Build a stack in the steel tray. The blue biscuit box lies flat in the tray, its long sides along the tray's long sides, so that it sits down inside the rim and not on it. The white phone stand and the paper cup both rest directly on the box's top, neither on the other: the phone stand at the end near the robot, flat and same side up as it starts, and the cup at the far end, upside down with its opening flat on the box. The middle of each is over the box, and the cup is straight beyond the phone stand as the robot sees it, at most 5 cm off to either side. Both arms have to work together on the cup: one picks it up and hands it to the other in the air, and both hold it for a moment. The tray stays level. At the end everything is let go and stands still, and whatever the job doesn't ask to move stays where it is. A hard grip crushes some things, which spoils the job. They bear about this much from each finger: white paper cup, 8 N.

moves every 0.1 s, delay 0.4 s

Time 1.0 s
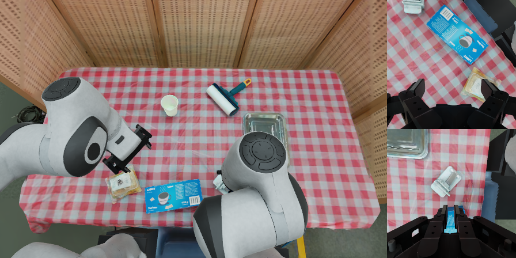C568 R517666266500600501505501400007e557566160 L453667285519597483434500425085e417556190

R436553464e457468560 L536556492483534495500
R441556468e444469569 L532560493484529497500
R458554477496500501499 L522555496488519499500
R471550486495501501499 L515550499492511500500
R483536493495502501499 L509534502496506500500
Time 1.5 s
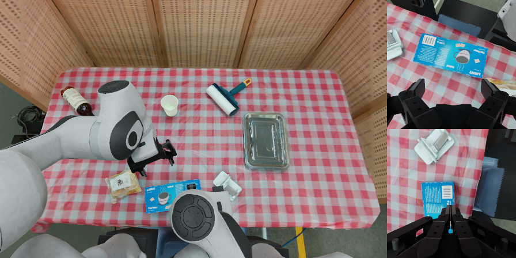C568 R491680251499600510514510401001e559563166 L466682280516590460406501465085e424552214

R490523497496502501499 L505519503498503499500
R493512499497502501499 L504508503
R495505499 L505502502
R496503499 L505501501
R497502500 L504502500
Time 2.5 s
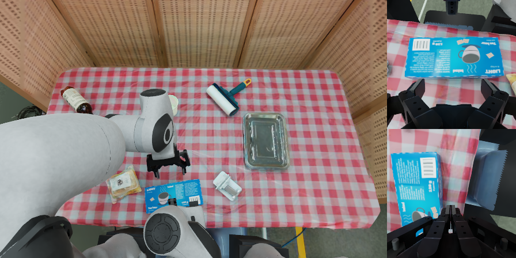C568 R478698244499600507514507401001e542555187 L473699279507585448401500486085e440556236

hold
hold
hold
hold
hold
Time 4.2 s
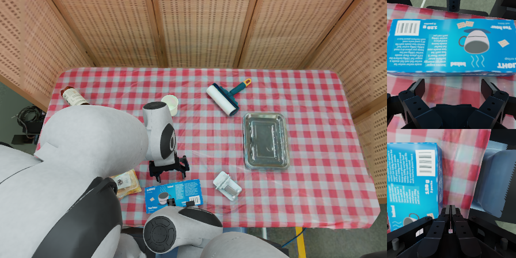C568 R476709245499600510518510402001e535555217 L472718276508585447401499484085e449563247

R501512512499501498499 L499499498
R501505520 L500498501
R502502529503500497499 L500498509500499499500
R503501537504499497499 L500497517501498500500
R505502545507497498499 L500497525502497500500
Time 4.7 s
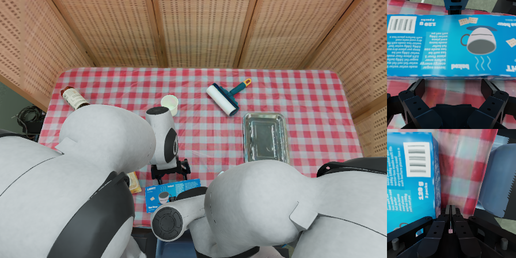C568 R476717246496600505517506402001e536560236 L473720276507585448401499484085e451565250

R506502551510495498499 L500497530503496501500
R507502554511494498499 L498498533504495502500
R505502553512494499499 L497498533505494503500
R504501553512494499499 L496498532504493504500
R504501552512494500499 L496498531504492504500
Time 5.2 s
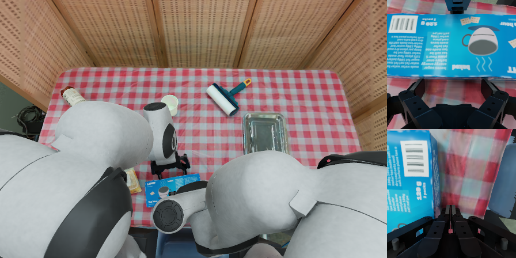C568 R476717252495600508518509402001e536561239 L473720282510587451402501482085e450565251

R503500549509495499499 L495498529502493503500
R502499547507496499499 L495499527500494503500
R501499542505497499499 L496499521498495503500
R501499539504496498499 L497500515497496503500
R501499529502497498499 L498499507496497503500
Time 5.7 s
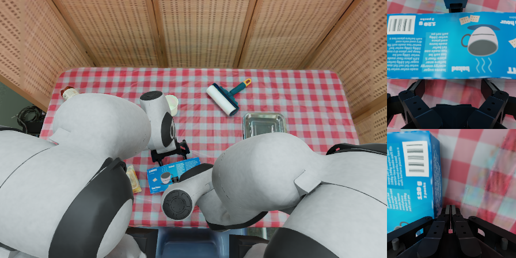C568 R479717268492598519526521406001e537563243 L472718297513591460403502474085e450566253

R501499522502497498499 L499498500496498502500
R500499517 L499497496496499502500
R500499515 L499496494496499502500
R500499515 L499496494496499502500
R500499515 L499496494496499502500
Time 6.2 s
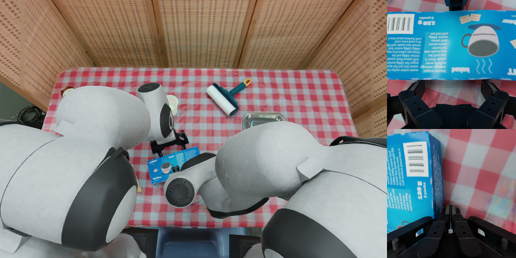C568 R479717277492597522528523407001e538564245 L472719305514592463404503470085e450568256

R500499514 L499496493496499502500
R500499513 L500497492496500501500
R500499512 L500498491497500501500
R500499512 L501499491
R500499512 L501499491
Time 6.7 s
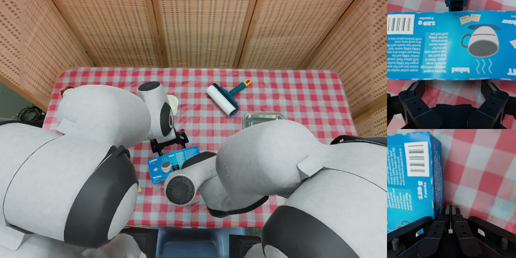C568 R479717278492597522530523407001e538564246 L471719306513591462405501470085e450568256

R500499512 L501499491
R500499512 L501499491
R500498512 L501499491
R500498512 L501500491
R500498512 L501500491
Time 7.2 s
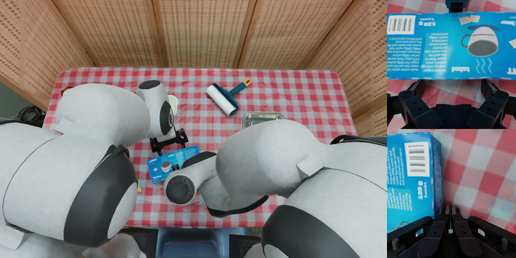C568 R479717278492597521530523408001e538564246 L471718306513591461405500469085e450568256

R500498512 L501500491
R499492514 L501493491
R499485516 L502486490
R499473518 L502475490
R500462520503501500499 L504463489
R507451523504498500499 L509453491498497499500
R515444526505495500499 L515447493498495499500
R529449531507491500499 L526454497498491499500
R541457536508487500499 L536463499498487499500
R549469539508484501499 L544476501497484499500
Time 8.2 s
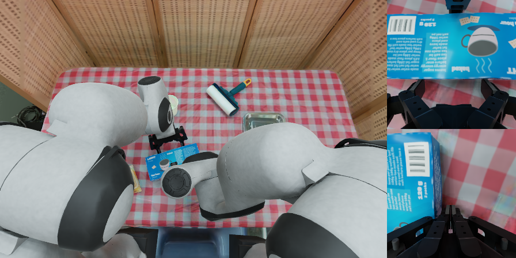C568 R478714279492598518530519406001e539563243 L470714308511592461405499470085e449567255

R554477540507482501499 L549487502497482499500
R556483542507479501499 L551493502497480498500
R557484544507476502499 L552497504497479498500
R558484548508473503499 L554499506498477498500
R559484552508470504499 L557499509499476499500
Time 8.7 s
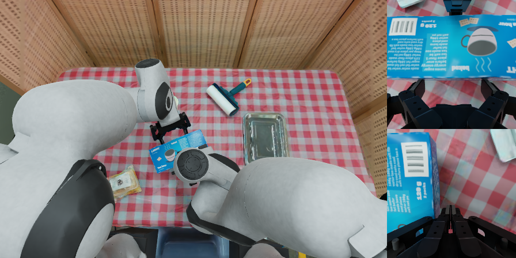C568 R487703287490598517540520410001e542556227 L476701315516593466409500458085e446563249

R560484553508467504499 L559500509500475499500
R560484554508464505499e512500508 L561500510501474499500
R561485552507462505499e515501510 L563500507501473499500
R560487548505460505499e518501512 L565500504501473499500
R559489541504460506499e520502513 L567500499501473499500
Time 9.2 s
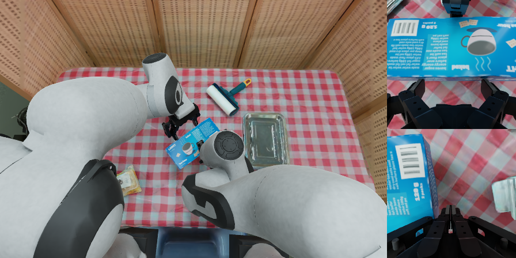C568 R507701298487598516557521421001e544555224 L489699321524593471425498433085e449564250

R557491535503461506499e521502514 L568500494502474499500
R553493529502464506499 L568500491502475499500
R548496524501469506499 L565501489502477500500
R541498519500474505499 L562501490502478500500
R536501514499476504499 L560500492502479500500
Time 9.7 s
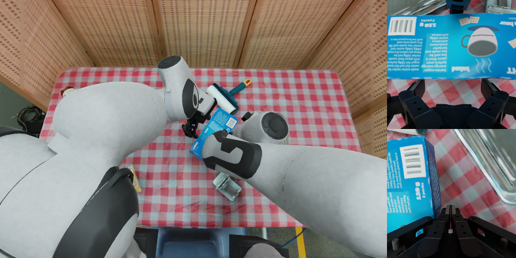C568 R528699308481597515579524444001e548555225 L504699324530593480449498414085e453566250

R534502511499478504499 L559500496503480499500
R534502509498479504499 L560499498503481499500
R534502508498481503499 L561499500503483499500
R535503507497483503499 L562499502503485498500
R535503505497488503499 L562500505504490498500
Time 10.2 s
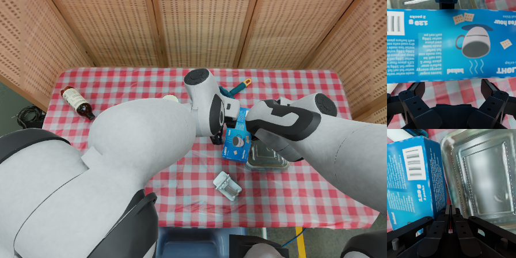C568 R552698316473596509593528476001e556556230 L524700320532594489475497403085e460567248

R534504502497492503499e513507514 L562500508504494498500
R530511500497495503499e513509517 L556507511505497498500
R525517499497496502499 L550515513505498499500
R511522498497497502499 L534522515505499499500
R501526498496497502499 L520526516505499499500
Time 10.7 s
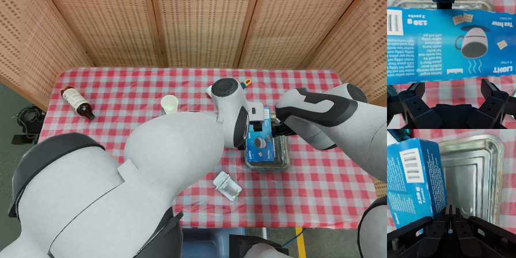C568 R573698319471596505595529494001e564558235 L545700316533594494494495400085e468571247

R493520498497497502499 L512519517505499499500
R490512499498497501499 L508510516505499498500
R491505500 L508501516505499498500
R491501500 L508496515505499497500
R491500499 L508495515505499497500
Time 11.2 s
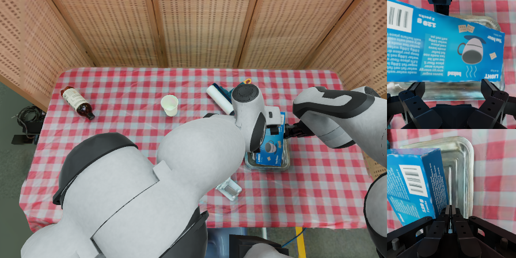C568 R583704319470595503595530494001e569561240 L555706316532594494494495400085e475577248

R491500498 L507495514505499497500
R491500497 L507497511504499498500
R492500497 L506498507503500498500
R494500497 L506499502
R495500496 L506499498
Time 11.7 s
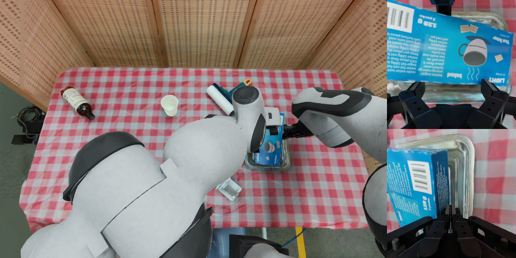C568 R583706319469595502595531495001e570563242 L556708318532594495495497400085e476579250

R496500497 L505499497
R496500497 L505498497
R495499498 L504498497
R495499499 L503498497
R494499499 L503498497
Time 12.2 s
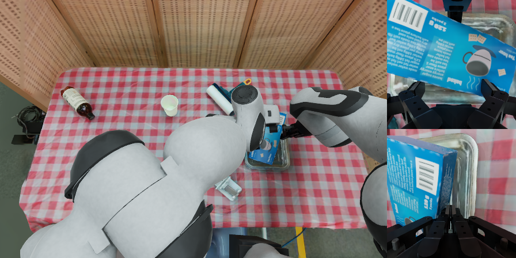C568 R582707319469595502595531496001e570563242 L556708321534594499496500400085e477580250

R494499500 L503498497
R494499500 L503498497
R494499500 L503498497
R494499500 L503498497
R494499500 L503498497
R494498500 L502498497
R494498500 L502499497
R494498500 L502499497
R493499501 L505499497
R492500502 L507500497
R492500503 L507500496499501500500
R492500503 L506499495498501500500
R492500504 L504499493496502500500
R492500504 L503498491495503500500
R492502505 L502499489494504500500
R492505506 L501501488494504500500
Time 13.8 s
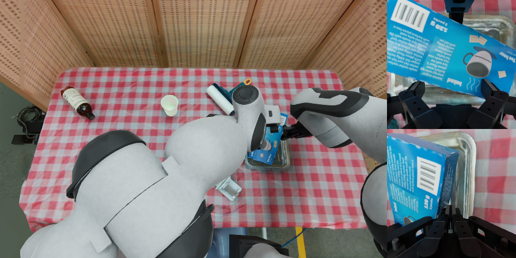C568 R582707319470595501595530496001e570563242 L557708321534594499496500400085e477580251

R492508507 L501504487493505500500
R493511509 L501507486492505500500
R493514510 L501509487491505500500
R493516511 L501510487490505500500
R493517512 L502511489490504500500
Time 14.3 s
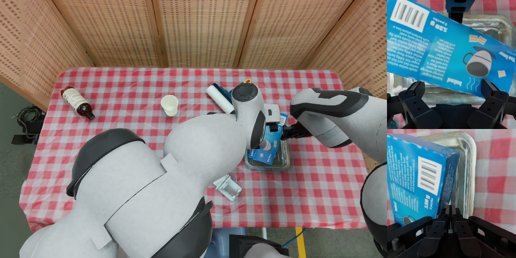C568 R582707319470595501595530496001e570563243 L557708321534594496494498400085e476581252

R494518513 L502511490490503500500
R494518514 L503511491490503500500
R494518514 L503511491490503501500
R493517513 L503511491491503501500
R493516512 L503511491492503501500
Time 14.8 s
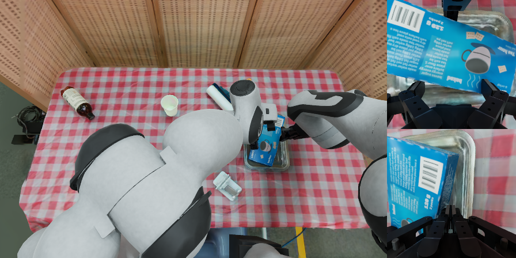C568 R582711319470596501595530496001e571564245 L556711320533593488491490401085e476583255

R492514512 L502510490494502501500
R491512511 L502510490495502501500
R491511511 L502510490496502501500
R491511511 L502510490496502501500
R501507511 L491506490497502501500
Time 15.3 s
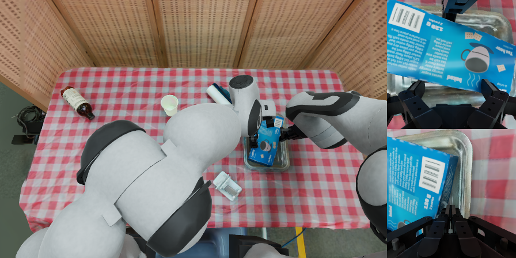C568 R583714320471596501596529496001e572566247 L556713320534592480490483402085e476585258

R511503510 L481502490497502501500
R511503510 L481502490497502501500
R510502509 L481502490497501501500
R508502507 L481502490497501502500
R507502505 L481502490497500502500
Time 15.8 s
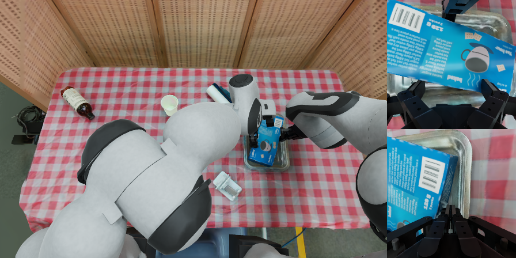C568 R583714320471596501596529497001e572567248 L556713320534592479490482402085e476586258

R507501504 L481502490497500502500
R507501504 L481502490497500502500
R506501503 L482502491497500502500
R506501501 L484502493498500502500
R504501500 L489501497
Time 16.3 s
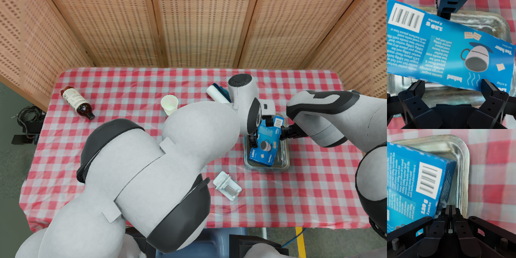C568 R584714321471596502596529497001e573567249 L556713320534591479489482402085e476586258

R502500498 L493500501
R501500498 L498498503
R501500498 L501497505
L502497505
L502498504
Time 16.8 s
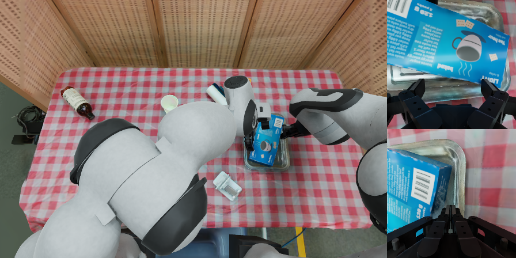C568 R586715323469595501595531496001e574568250 L551714317533591476489478403085e475584258

L502499503
L502501503
L502501502
L502501502
L502501502
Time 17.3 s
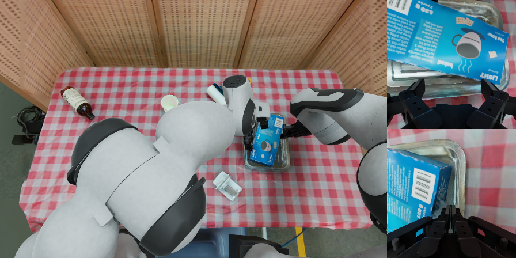C568 R586715323469595501595531496001e574568250 L551713317533591476489479403085e474583258

L502501502
L502502501
L501502501
L501502500
L501503501
L501503501
L500503501
L500502501
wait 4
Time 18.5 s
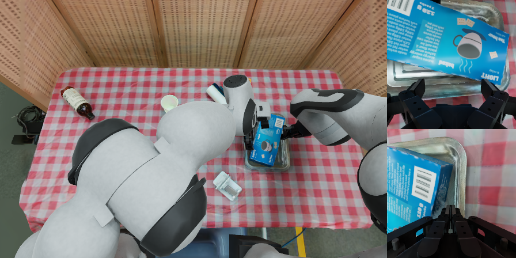C568 R586715322469595501595531496001e574568249 L551713318533591476489479403085e474584258

hold
L491499500
L483498500
L484499504507497500500
L487499506514495500500
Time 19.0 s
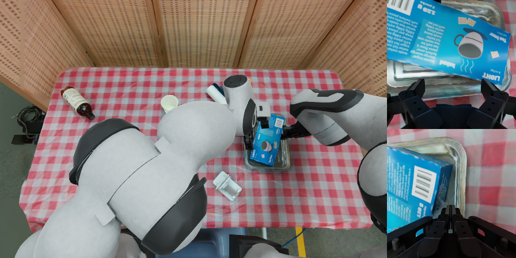C568 R586715322469595501595531496001e574568249 L551713318533592477489479403085e475584258

L490499503517494499500
L492498496518495499500
R501503502 L497496490512496498500
R503506503 L500495489507498498500
R501506503 L502494490503499498500
R500506503 L504493493
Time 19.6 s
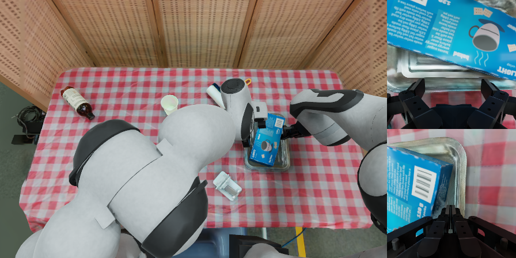C568 R586715322469595501595531496001e574568249 L549715323533594490493491401085e475583257

R497506503 L505495494
R495507503 L508497494
R493507503 L511498495
R491508502 L513500496
R489508502 L513502497
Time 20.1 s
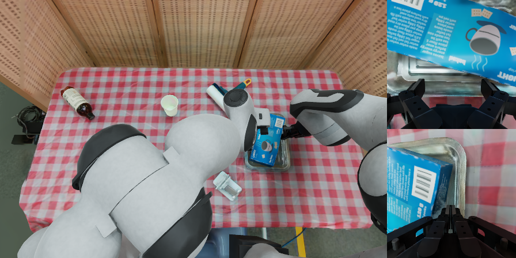C568 R586715322469595501595531496001e574568249 L551716321533594497494499400085e477583254

R487508502 L514503498
R488508502 L512502500
R490507503 L509501501
R493506503 L505501501
R494506504 L503500502
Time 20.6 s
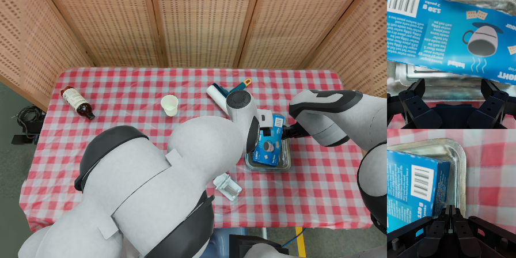C568 R585715322470595502595530496001e574568249 L554716320533594497494499400085e478583254

R502503504 L496498502
R509501503 L488495502
R509501503 L488496501
R508501503 L488496499
R506501504 L490496496
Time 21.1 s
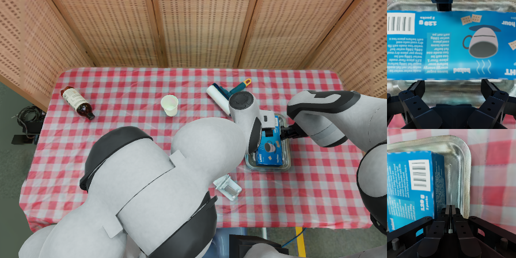C568 R584716322470595502595530496001e574568249 L555716320533594497495499400085e478584254

R504501504 L492496494
R504501504 L493496493
R503501503 L493496493
R502502501 L492496494
R501502500 L493495495
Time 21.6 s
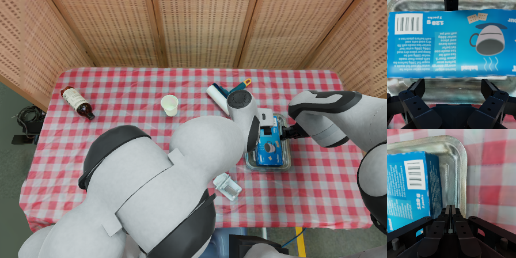C568 R586716322470595502595530496001e574568250 L554716322534594499496500400085e478584254

R500502499 L495496497
R500502499 L498497499
R500502499
R500502499
R500502499 L502502500
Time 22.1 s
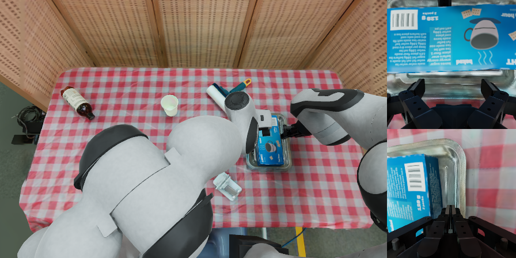C568 R586715323469595502595531496001e575569250 L552716320534594498496500400085e477583254

R500502499 L501502501
R500502499 L501502501
R500502499 L501502501
R500502499 L501502501
R500502499 L501502501
R500502499 L501502501
R500502499 L501502501
R500488499 L501488501
R500474499 L501475501
R496450496500504500499 L500450501500499501500
R491427493500508499499 L498429501
R476423482501521497540 L480419505499487504500
R462428470502532495540 L461417509498477506500
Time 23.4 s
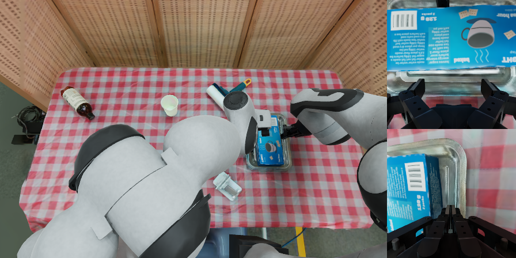C568 R586715323469595501595531497001e574568249 L552714320535594498496500400085e475581253

R450449457501539494540 L437441513497467509500
R445467452502543492540 L422465515495461510500
R448481452501545491540 L418486515494457511500
R453488453501547491540 L420497515493456511500
R459490456501547491540 L427500514493456510500
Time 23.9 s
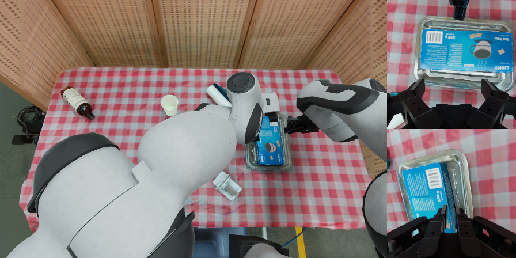C568 R584698322472596506593529478016e567561238 L550692326534594504508502400085e470572246

R464490459501548491540 L432499514493456509500
R468489461500547491531 L434497515492455508500
R471489462500547491523 L434496516491455507500
R475490462499548491515 L432495518491455507500
R478490462499548490507 L430495520490455506500
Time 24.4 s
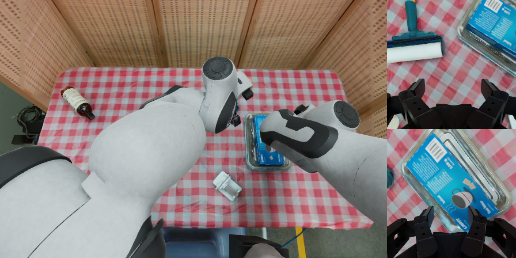C568 R565694309486598514570520431058e554554221 L521686336518598512557500418085e462565242

R480492461497548490500 L426495525490456505500
R481492459496547491500 L422495530490457505500
R481492459495547492500 L425502532492465504500
R481493459495548492500 L430510531494473504500
R476494458495548493500 L453521523495483503500
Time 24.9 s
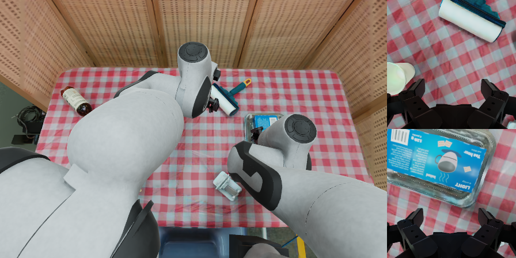C568 R549694299500599512522512403085e542553209 L496687343506600508592498461085e459565243

R472495457495548494500 L472529515496490503500
R467503458496542496500 L491524508497495502500
R464510459497537497500 L501516506498498502500
R475521468499525497500 L504507506
R487528477500515497500 L503501507
